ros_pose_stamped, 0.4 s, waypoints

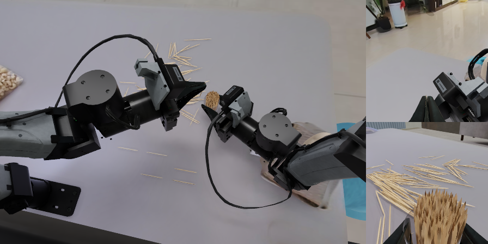R 294 16 39, 56 82 -14, 82 -57 0, 38. L 258 38 177, 58 -80 -16, -82 -57 -9, 2. Camera 47 -9 550, 34 16 -93, 19 -98 -10
right_pose: {position: {x: 0.2944, y: 0.0157, z: 0.0386}, orientation: {x: -0.668, y: -0.351, z: -0.580, w: 0.305}}
right_gripper: {position: 0.0384}
left_pose: {position: {x: 0.2579, y: 0.0382, z: 0.1767}, orientation: {x: 0.660, y: -0.378, z: 0.591, w: 0.269}}
left_gripper: {position: 0.0017}

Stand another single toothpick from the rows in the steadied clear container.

right_pose: {position: {x: 0.2939, y: 0.0137, z: 0.0359}, orientation: {x: -0.674, y: -0.353, z: -0.574, w: 0.301}}
right_gripper: {position: 0.0311}
left_pose: {position: {x: 0.2918, y: 0.0238, z: 0.1563}, orientation: {x: 0.637, y: -0.319, z: 0.627, w: 0.313}}
left_gripper: {position: 0.0013}
